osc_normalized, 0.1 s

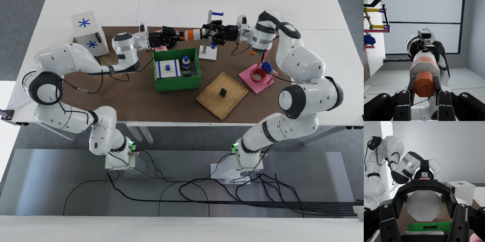R 451 -94 443, -7 99 13, 100 7 0, 61. L 442 20 417, 7 -99 11, 1 11 99, 29. Camera -310 20 1193, 36 -1 -93, 1 -100 1

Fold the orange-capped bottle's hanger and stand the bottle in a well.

[0.002, 0.001, -0.003, 0.000, 0.000, 0.000, 0.51, 0.000, 0.000, 0.000, 0.000, 0.000, 0.000, 1.00]
